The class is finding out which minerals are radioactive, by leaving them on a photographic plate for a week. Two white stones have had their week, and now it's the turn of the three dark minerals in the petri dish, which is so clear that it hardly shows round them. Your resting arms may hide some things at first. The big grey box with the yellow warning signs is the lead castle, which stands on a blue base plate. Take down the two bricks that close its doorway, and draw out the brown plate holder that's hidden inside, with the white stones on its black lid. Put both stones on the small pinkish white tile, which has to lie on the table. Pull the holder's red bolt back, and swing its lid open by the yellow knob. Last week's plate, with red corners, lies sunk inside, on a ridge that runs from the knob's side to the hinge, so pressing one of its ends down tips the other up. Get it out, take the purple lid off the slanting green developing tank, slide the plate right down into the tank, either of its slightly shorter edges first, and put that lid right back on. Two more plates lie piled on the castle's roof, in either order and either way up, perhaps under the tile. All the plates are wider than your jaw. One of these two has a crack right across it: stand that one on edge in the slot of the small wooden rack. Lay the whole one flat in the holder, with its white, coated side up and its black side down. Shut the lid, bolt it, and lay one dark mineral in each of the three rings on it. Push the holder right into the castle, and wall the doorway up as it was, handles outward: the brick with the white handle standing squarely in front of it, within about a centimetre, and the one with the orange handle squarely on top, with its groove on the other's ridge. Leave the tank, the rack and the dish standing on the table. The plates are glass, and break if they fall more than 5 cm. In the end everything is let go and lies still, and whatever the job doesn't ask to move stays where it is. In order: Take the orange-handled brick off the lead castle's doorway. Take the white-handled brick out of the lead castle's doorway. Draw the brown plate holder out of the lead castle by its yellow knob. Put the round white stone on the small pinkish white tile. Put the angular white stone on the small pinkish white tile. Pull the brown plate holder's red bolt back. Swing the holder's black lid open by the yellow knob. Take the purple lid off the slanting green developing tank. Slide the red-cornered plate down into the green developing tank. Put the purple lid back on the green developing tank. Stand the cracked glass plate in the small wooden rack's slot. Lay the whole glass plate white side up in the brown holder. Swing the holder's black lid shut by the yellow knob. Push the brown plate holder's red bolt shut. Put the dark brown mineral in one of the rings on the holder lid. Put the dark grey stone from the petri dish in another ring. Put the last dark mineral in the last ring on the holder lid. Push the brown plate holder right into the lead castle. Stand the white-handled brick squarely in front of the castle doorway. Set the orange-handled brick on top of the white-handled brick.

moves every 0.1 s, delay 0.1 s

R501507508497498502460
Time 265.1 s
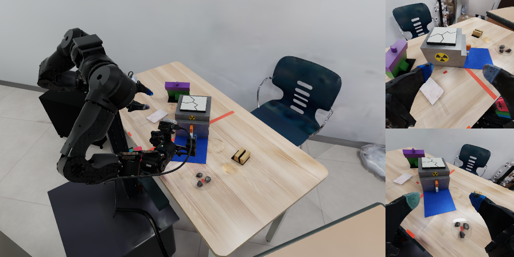C543 R497651412539525588592488463093e436614343 L460661473594533498497502400093e365619457

R504512517494497503460 L499502498
R507520533490494505463 L499502498
R508527544487491506482e545527508 L499501498
R509530553486490507493e555532518 L499501498
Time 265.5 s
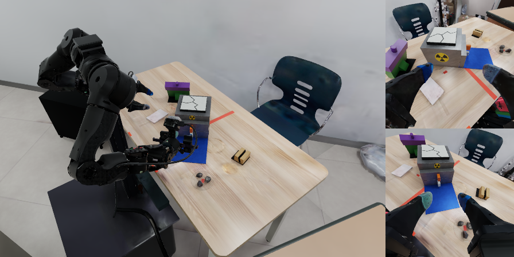C543 R498661423530542585595490471043e444621347 L460661473594533498497502400093e365619457

R510536554483489508500 L499502498
R510532552485490508500
R510528549487491507500
R507520537490493505500
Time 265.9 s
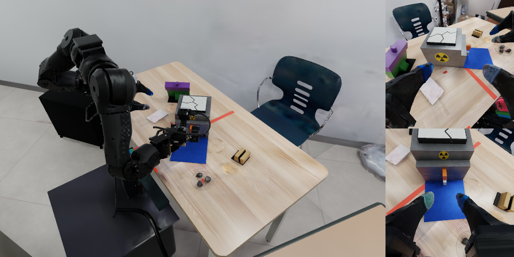C543 R501677442513566574599497486042e461632358 L460661473594533498497502400093e365619457

R506513527494496503500e526505525
R503506513497498502500e517500510
R503501504
R503499500
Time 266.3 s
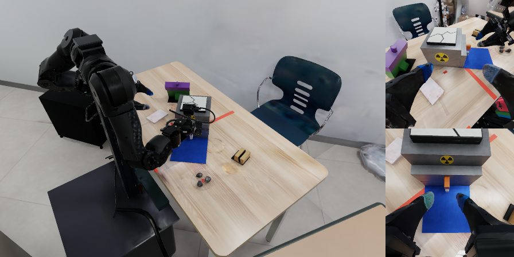C543 R502681449508570571599499490042e468635367 L460661473594533498497502400093e365619457

R502498501
R502498501
R502498501
R502498501
hold
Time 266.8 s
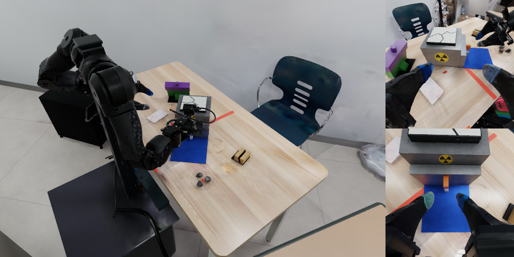C543 R502681449508570571599499490042e469635367 L460661473594533498497502400093e365619457

hold
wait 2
R501505505
R501510510
R500516516
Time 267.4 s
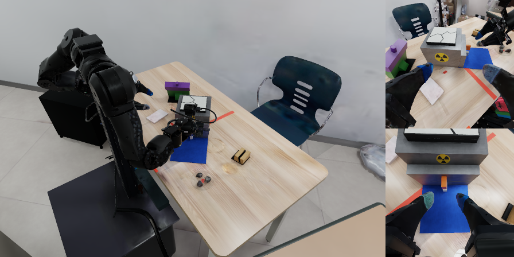C543 R503682450508571570599499490042e469636370 L460661473594533498497502400093e365619457

R500519520
R500517517
R499513513e508500512
R500507507500500500460e507499505
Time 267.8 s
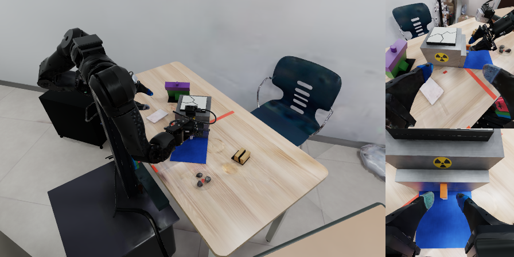C543 R504688456508570571599499490042e471637375 L460661473594533498497502400093e365619457

R499502503500500500460
R500501500500501500473
R499500500500500500489
R500500500500500500489
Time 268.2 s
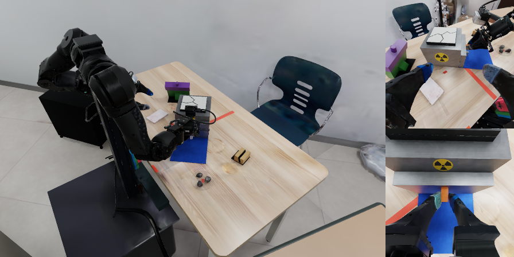C543 R504689457508570571599500490012e472637376 L460661473594533498497502400093e365619457

R500500500500500500489
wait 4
R500493498
R499485496
R501481483501503499490
R503479473503506499490
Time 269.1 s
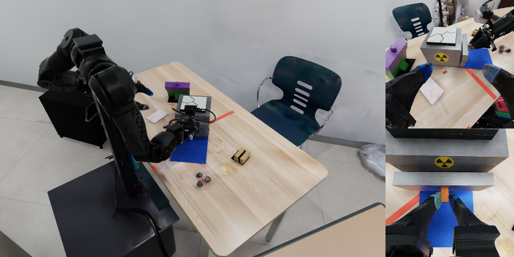C543 R503687453508572569599499489012e470636372 L460661473594533498497502400093e365619457

R517486461503515499490
R528492456504523499490
R539501454504527500490
R542507455504528500490
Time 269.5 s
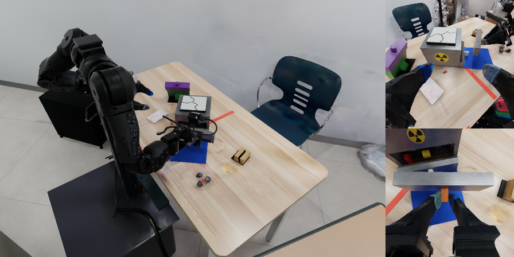C543 R512687434527572563592500461012e466633362 L460661473594533498497502400093e365619457

R546510456503529499490
R546513455502528499490
R542511460502526499490
R538510464502524498490
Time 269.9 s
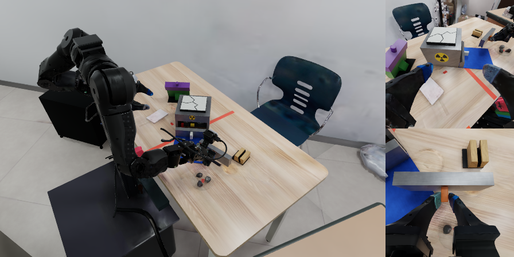C543 R527693417547573550573499432012e463633360 L460661473594533498497502400093e365619457

R531503476503517497490
R524499485503512497490
R515495497503506497490
R509493503503502497490
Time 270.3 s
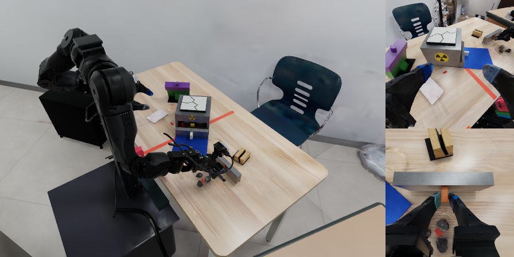C543 R535697406557573537556498417012e464634362 L460661473594533498497502400093e365619457

R507492506503500497490
R507492505503500497490
R507492505503500497490
R507491506503500497490
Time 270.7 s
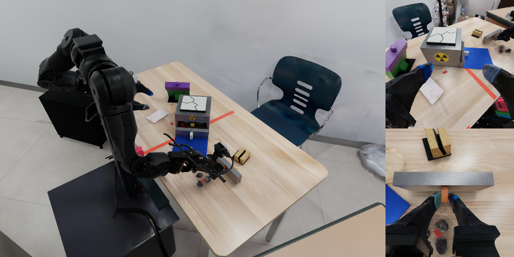C543 R536697406558572537555498417012e464634362 L460661473594533498497502400093e365619457

R505493504502500498490
R502496503
R501498502
R501499501
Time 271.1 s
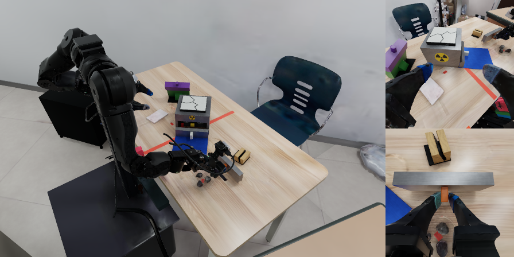C543 R537696407559571538555499417012e464634363 L460661473594533498497502400093e365619457

hold
hold
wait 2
R499506500501500500490
R498512501
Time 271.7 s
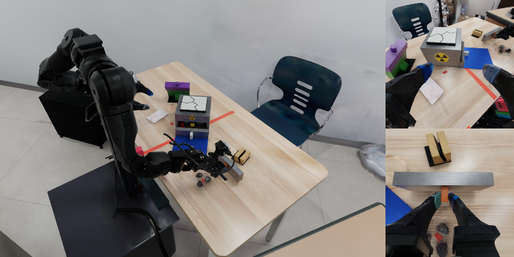C543 R538696407560570539555499417012e464635363 L460661473594533498497502400093e365619457

R497515500
R497515500
R498509500500499501523
R499504500500499501523
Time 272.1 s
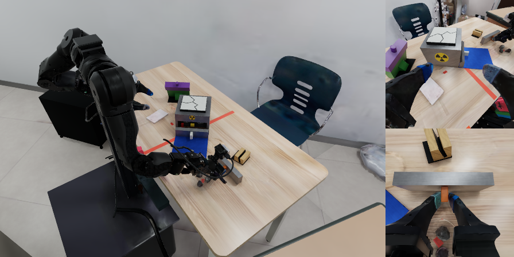C543 R538700408560569540555501416016e465635365 L460661473594533498497502400093e365619457

R497504499498499501517
R495507496497500502500
R494507495498500502500
R494507495498500502500
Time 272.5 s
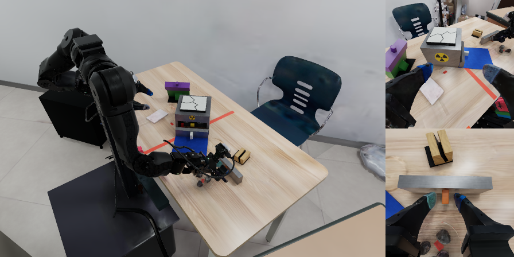C543 R538699408561568541555501417033e465635365 L460661473594533498497502400093e365619457

R495506496498500502500
R496506497
R498504497
R498502499
R498501500
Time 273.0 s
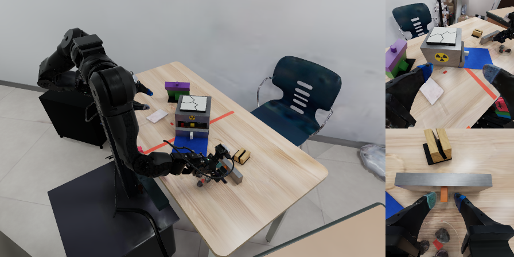C543 R538700407560569540555501416033e465635365 L460661473594533498497502400093e365619457

hold
hold
hold
R495493497
R490486493
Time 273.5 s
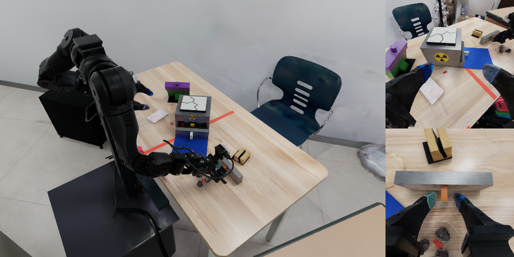C543 R537700407560569540555500417033e464635364 L460661473594533498497502400093e365619457

R483477493500496500509
R479470496500492499509
R470473515500483499505
R463478531500476500500
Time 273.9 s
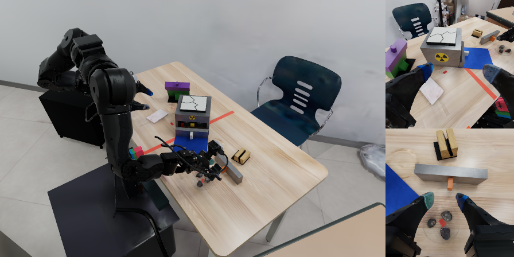C543 R529691406556570544563500422041e459632357 L460661473594533498497502400093e365619457

R462488546501472501500
R465496552500472500500
R470501557500472499500
R475502560502473498500
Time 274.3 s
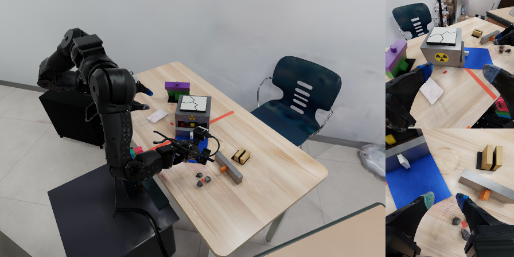C543 R513688427532571563590499456041e462631357 L460661473594533498497502400093e365619457

R478505554501476499500
R480505548500478499500
R486502535501483500500
R490502524501489501500
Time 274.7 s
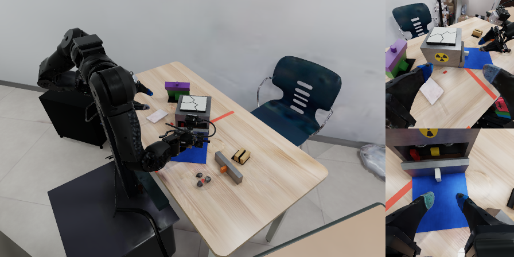C543 R504690446511570571599499486041e468635366 L460661473594533498497502400093e365619457

R497502511500495500500
R499499505
hold
hold
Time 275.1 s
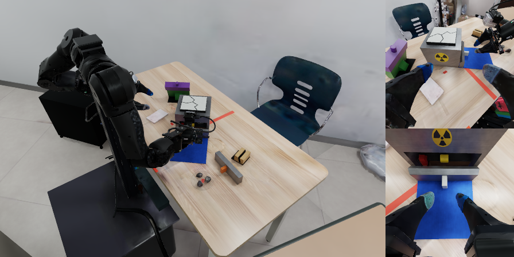C543 R503691448508570571599499489041e470636370 L460661473594533498497502400093e365619457

R500504507
R500510512
R500515518
R502519520
R503516518
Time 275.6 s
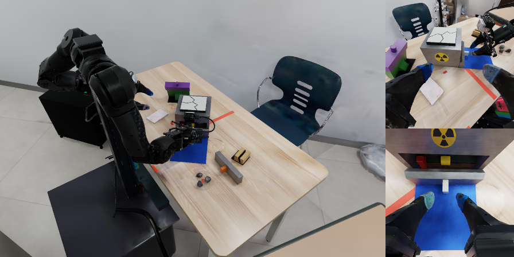C543 R503696454508570571600499491041e471637375 L460661473594533498497502400093e365619457

R502513513
R502507507499500501460
R501502503500500501460e506498503
R501499501500500500473
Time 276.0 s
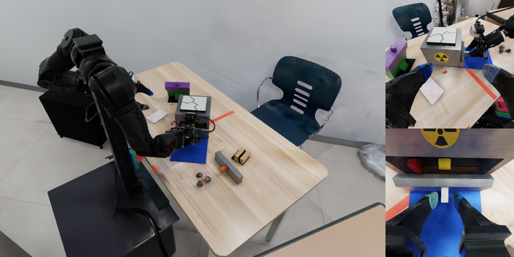C543 R503699458507570571600499490012e472637381 L460661473594533498497502400093e365619457

R501500499500500500489
R501499500500500500489
R500500500500500500489
R501499500
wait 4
R500492498
R500485495
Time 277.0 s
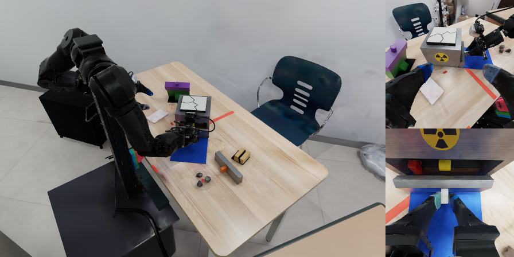C543 R503699457507572569600499491012e473637378 L460661473594533498497502400093e365619457

R499478485
R500472479505501499490
R502471464505504497490
R502472452504506497490
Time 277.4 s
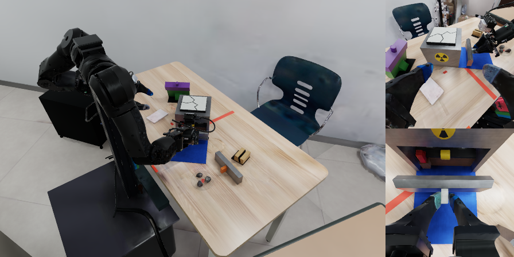C543 R503692445509572569599498489012e471633366 L460661473594533498497502400093e365619457

R505476445503508498490
R507478445504510498490
R509483444505511499490
R510489442504512499490
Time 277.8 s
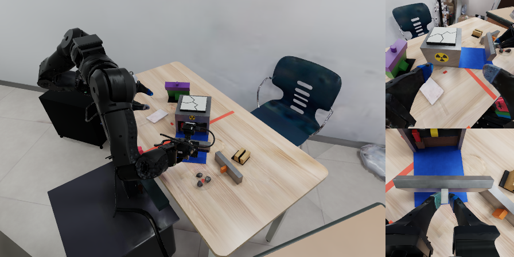C543 R504686424517571569598498478012e467624350 L460661473594533498497502400093e365619457

R513496440502513499490
R514500441502513500490
R514505439502512500490
R514509439501512499490
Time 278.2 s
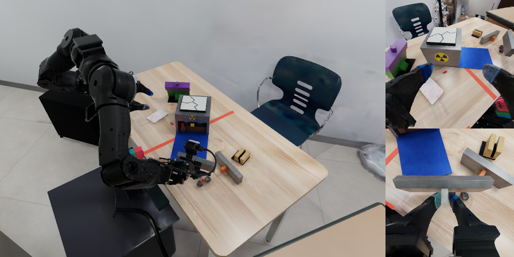C543 R508687396529569566592499461012e463613339 L460661473594533498497502400093e365619457

R514513438500511499490
R514514438500510499490
R514513443500509500490
R514511451500509500490
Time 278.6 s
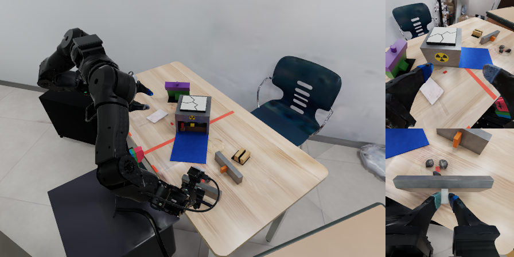C543 R512692374535571561587499451012e462611338 L460661473594533498497502400093e365619457

R511507466501506500490
R509504476501505500490
R506501491502503499490
R505498499502502498490e505500501
